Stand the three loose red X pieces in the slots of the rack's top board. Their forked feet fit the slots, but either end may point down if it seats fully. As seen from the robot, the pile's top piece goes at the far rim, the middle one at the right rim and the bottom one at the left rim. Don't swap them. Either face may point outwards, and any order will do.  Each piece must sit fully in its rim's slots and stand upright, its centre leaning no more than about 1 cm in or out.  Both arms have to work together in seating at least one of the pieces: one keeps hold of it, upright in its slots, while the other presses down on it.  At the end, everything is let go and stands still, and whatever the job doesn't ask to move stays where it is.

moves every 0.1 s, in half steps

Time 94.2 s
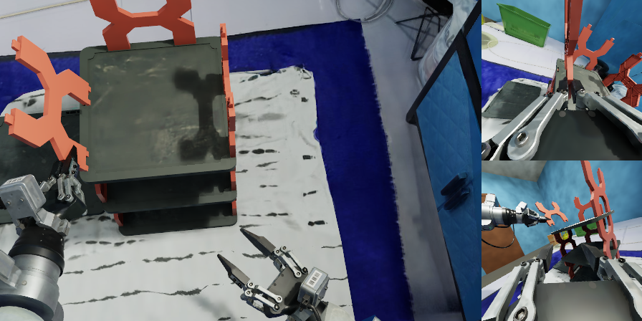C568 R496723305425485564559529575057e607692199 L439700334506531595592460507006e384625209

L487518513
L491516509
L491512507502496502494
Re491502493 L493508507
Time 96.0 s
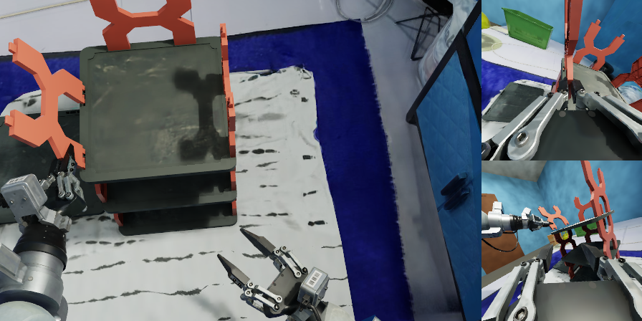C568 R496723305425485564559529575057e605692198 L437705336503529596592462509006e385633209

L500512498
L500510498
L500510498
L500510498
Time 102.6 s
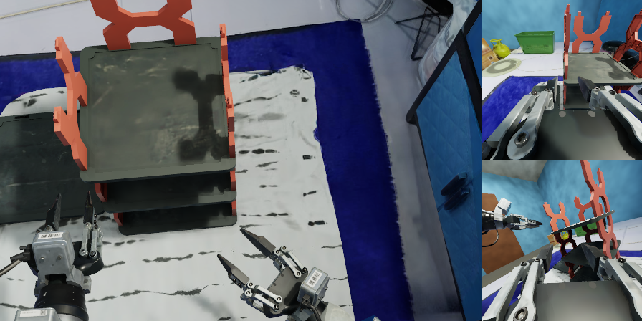C568 R496723305425485564559529575057e605692198 L441702316492532595600498509039e384627207

hold
hold
hold
hold
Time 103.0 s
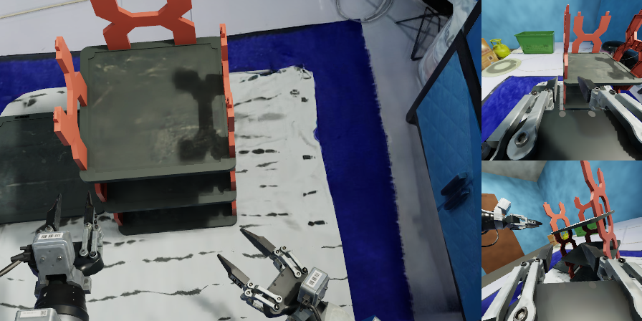C568 R496723305425485564559529575057e605692198 L442702316492532595600498509039e384627207

hold
hold
hold
hold
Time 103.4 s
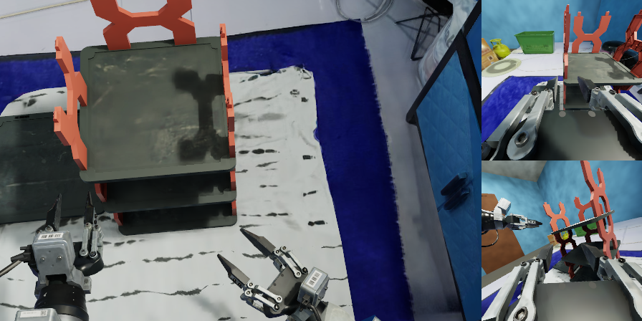C568 R496723305425485564559529575057e605692198 L442702316492532595600498509039e384627207

done
